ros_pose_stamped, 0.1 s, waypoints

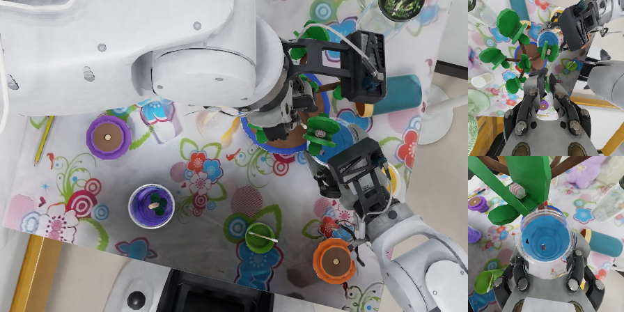R 386 -77 131, 65 62 -44, 69 -73 -1, 75. L 383 5 293, -2 -42 -91, -96 -23 13, 3. Camera 281 65 849, 6 0 -100, 24 -97 2
right_pose: {position: {x: 0.3856, y: -0.0770, z: 0.1308}, orientation: {x: -0.790, y: -0.311, z: -0.490, w: 0.198}}
right_gripper: {position: 0.0754}
left_pose: {position: {x: 0.3835, y: 0.0052, z: 0.2925}, orientation: {x: 0.775, y: -0.593, z: 0.126, w: 0.177}}
left_gripper: {position: 0.0026}

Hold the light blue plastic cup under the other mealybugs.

right_pose: {position: {x: 0.3866, y: -0.0800, z: 0.1306}, orientation: {x: -0.787, y: -0.314, z: -0.493, w: 0.199}}
right_gripper: {position: 0.0684}
left_pose: {position: {x: 0.3839, y: 0.0005, z: 0.2819}, orientation: {x: 0.777, y: -0.591, z: 0.126, w: 0.177}}
left_gripper: {position: 0.0000}
